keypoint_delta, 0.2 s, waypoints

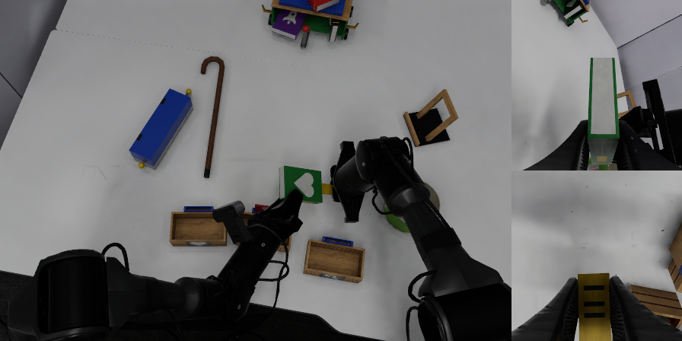R 158 831 305, -13 98 13, 1 13 -99, 19. L 64 782 272, 52 20 83, 52 -85 -12, 18. Camera 944, 0 92 38, 100 0 0

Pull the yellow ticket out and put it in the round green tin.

R510509499502501486501497523 L500500500491515502509485498
